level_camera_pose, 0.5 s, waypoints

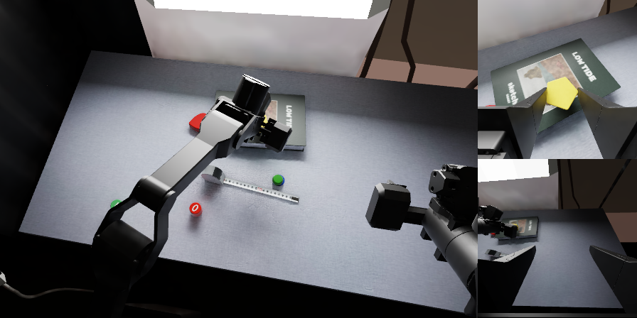R 283 462 163, 11 66 75, 99 1 -16, 86. L 48 668 419, 32 76 57, 87 1 -49, 42. Camera 745, 0 90 43, 100 0 0
R571616291511566575599501484086 L512667355532576557587501451042

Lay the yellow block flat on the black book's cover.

R571616291512566575599501484086 L523667351536576554583501445031
